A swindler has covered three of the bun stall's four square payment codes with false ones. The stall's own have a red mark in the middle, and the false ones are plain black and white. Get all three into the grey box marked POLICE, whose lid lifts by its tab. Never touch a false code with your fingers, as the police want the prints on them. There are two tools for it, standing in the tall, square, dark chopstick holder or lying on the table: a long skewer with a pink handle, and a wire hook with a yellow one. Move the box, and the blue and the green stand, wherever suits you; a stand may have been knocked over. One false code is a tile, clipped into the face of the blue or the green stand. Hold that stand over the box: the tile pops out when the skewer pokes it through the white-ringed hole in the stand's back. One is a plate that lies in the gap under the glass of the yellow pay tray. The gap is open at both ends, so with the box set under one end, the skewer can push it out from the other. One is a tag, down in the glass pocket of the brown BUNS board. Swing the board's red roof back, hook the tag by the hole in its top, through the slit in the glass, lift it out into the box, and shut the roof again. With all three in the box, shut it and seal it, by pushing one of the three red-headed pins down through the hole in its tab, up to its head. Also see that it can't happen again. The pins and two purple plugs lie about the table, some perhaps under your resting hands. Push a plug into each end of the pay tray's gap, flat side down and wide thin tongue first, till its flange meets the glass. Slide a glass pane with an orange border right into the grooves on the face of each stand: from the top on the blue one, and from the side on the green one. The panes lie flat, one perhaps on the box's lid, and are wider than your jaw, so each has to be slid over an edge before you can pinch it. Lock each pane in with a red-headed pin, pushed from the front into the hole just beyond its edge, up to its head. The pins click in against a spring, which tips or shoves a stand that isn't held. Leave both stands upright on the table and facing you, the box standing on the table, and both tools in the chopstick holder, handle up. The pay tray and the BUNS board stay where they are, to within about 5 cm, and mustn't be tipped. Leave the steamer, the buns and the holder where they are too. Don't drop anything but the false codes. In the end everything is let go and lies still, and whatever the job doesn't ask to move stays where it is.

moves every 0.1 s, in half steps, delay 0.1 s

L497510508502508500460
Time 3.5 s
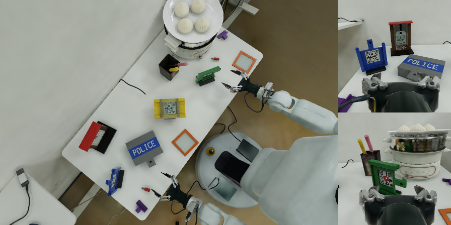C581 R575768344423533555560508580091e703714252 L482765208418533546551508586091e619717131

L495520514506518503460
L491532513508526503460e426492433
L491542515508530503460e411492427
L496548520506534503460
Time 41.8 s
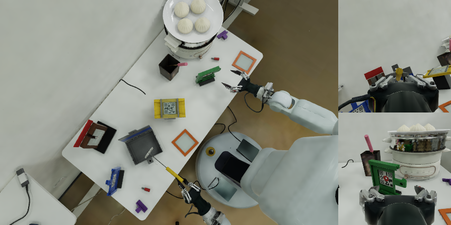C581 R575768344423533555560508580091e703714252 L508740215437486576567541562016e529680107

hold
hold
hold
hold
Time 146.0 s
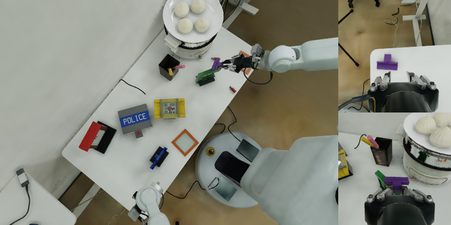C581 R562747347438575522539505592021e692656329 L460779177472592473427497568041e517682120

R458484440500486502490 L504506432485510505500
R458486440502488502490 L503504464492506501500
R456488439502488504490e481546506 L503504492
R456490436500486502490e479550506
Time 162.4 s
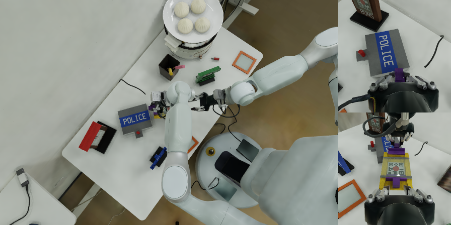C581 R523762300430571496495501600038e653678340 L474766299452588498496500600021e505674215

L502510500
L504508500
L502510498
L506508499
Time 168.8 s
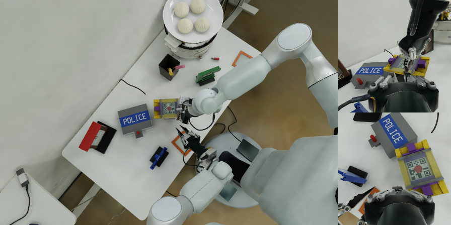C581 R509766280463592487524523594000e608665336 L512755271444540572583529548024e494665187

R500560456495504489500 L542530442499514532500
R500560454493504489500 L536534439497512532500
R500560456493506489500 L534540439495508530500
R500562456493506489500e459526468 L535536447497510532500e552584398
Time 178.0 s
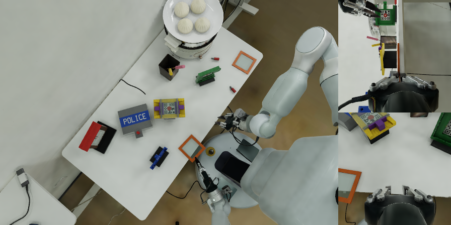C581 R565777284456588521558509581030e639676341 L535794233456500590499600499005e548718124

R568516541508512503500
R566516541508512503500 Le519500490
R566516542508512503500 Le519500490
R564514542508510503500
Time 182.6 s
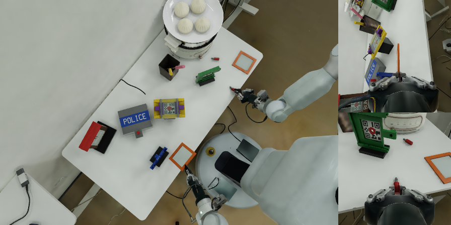C581 R594792331455570555578500563014e676677334 L517757225469562572552574458005e527656103

L471442513493502489496
L464446501482498476496
L459442512491500493496
L460442514493500493496
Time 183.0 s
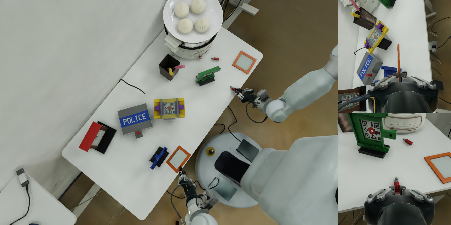C581 R594792331456571555578500563014e676677333 L511748224477573564562562451005e526640104

L462448500482498476496
Re511506493 L451448509491500491496
Re511506493 L445448509491498493496
L452452499482498478496e490564497
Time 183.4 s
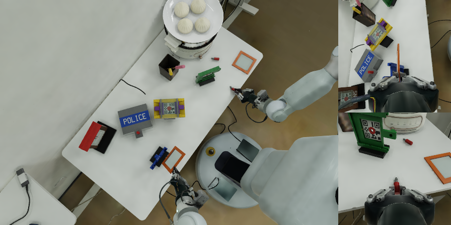C581 R594792331456571555578500563014e677677333 L506740224487583555570547445004e528639104

L445452511493498491496e492554499
L443456511491494489496
L452462499480496478496
L448454515492492483496e472652545
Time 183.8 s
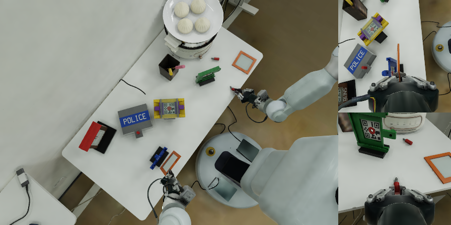C581 R594792331456571555578500563014e678677333 L498734221500591542575527440004e524659106

L444456523491494485496e453594568
L448472517489496485496
L450478519491496487496
L469486511495496493496
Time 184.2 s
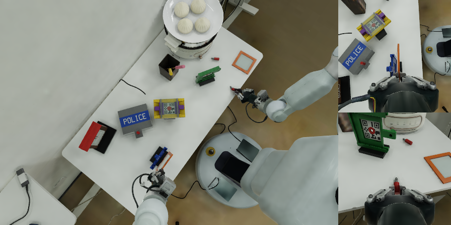C581 R594792331456571555578500563014e678677333 L491729224510593535579514440004e518677116

L479498514496498496496e474480522
Re509504493 L483506512495498493496e472470521
Re511506493 L477508510493498493496
L481504510494498495496
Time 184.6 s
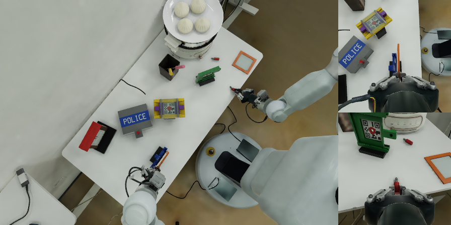C581 R594792331455571555578500563014e678678332 L487730226515594531580507441004e512675122

L485504511496498496496
L485504509496498496496
L485506509496498496496
L487502509496500498496
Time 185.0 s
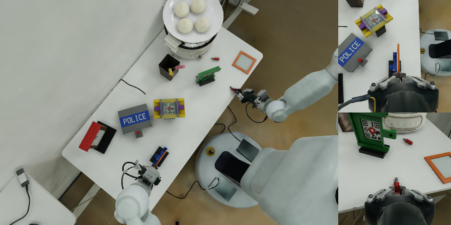C581 R594792331455571555578500563014e679678332 L485731227519594527581501441004e508673126

L491500505e489482509
L494496503
L494496501
L494496503
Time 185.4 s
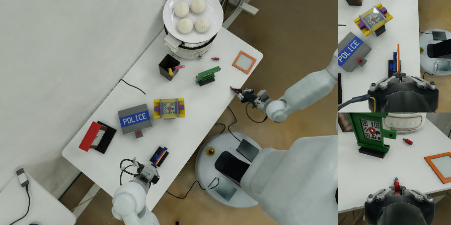C581 R594792331455571555578500563014e679678332 L484732228520594526581499441004e506670128

L496498504
L496498502
L498498502
hold
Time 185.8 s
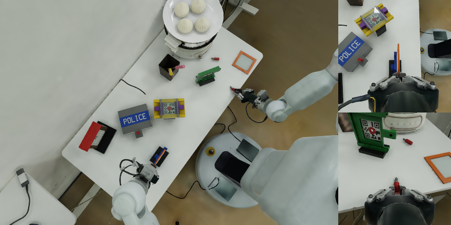C581 R594792331456571555578500563014e679678332 L483732228520594526581499441004e506670128

hold
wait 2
L502504500
L502506502
L502510500502500498496
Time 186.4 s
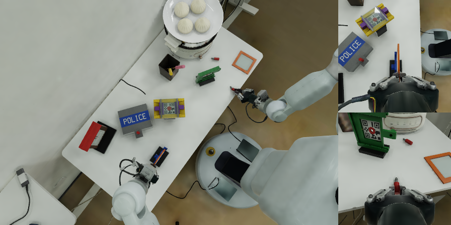C581 R594792331456571555578500563014e679678332 L483732228519595526581500441004e506670128

L502512502e501478490
L500514498e501472490
L496514496
L498514498
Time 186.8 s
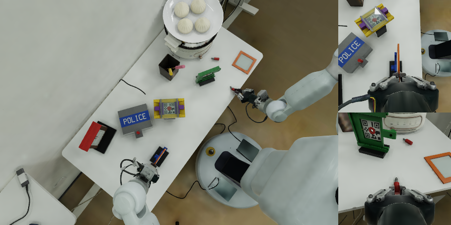C581 R594792331456571555578500563014e679678332 L484734229520594527581500441005e506667127

L500514498
L502516498e501486494
L502516498e501482494
L498514496
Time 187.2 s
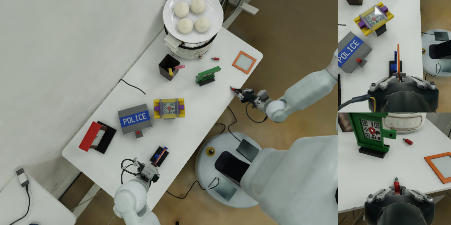C581 R594792331456571555578500563014e679678332 L484737229520594527581500441005e506666127

L498514498
L500514498
L500514498
L502516500e500488496
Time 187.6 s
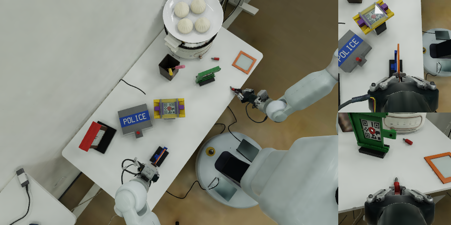C581 R594792331456571555578500563014e679678332 L483740228520594527581500441005e506665127

L502516500e498486498
L498514496
L498512498
L500514498
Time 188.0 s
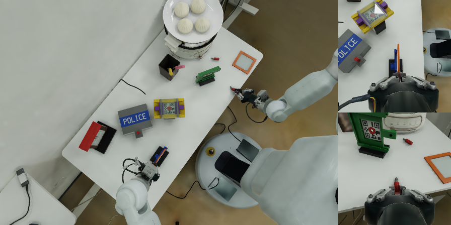C581 R594792331456571555578500563014e679678332 L484742229520594527581500441005e506664127

L500516498
L500516498
L502516498e500490498
L502514498e500488498
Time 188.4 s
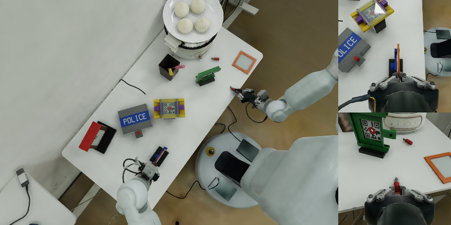C581 R594792331456571555578500563014e679678332 L483745229520594527581500441005e506665127

L498512498
L498514498
L500516498
L502518498
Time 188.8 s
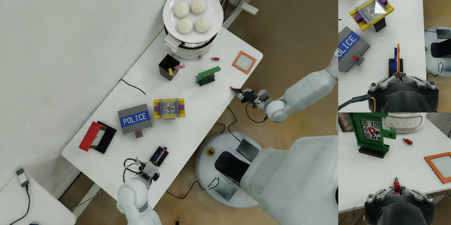C581 R594792331456571555578500563014e679678332 L483748228520594527581500441005e505664127

L502514500
L502514500
L502514500
L502516498
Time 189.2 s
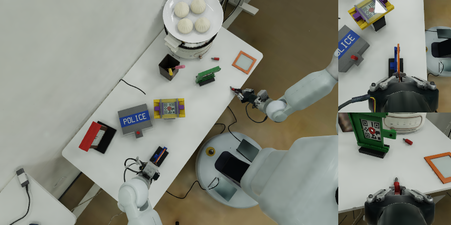C581 R594792331456571555578500563014e679678332 L483751229520594527581500441005e505664128

L500516498
L500514498e500492500
L502516498e498492500
L500514500
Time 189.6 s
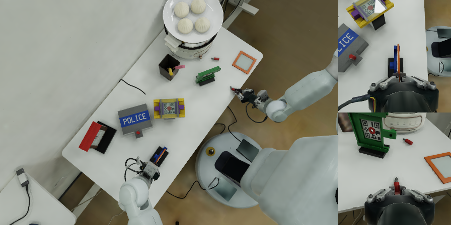C581 R594792331456571555578500563014e679678332 L483754228520594527581500441005e505664128

L502514500
L502516500
L502514498
L502514498
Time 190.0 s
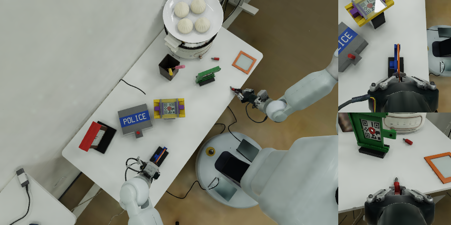C581 R594792331456571555578500563014e679678332 L483756228520594527581500441005e505664129

L500516500
L502518500
L502516500
L502512498
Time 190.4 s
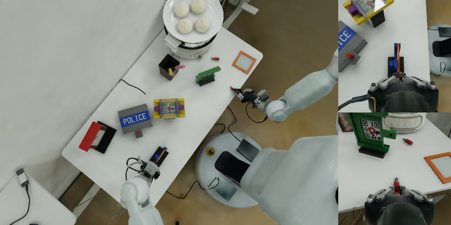C581 R594792331456571555578500563014e679678332 L483759229520594527581500441005e504665129

L500514498
L500516498
L502518498
L502516500
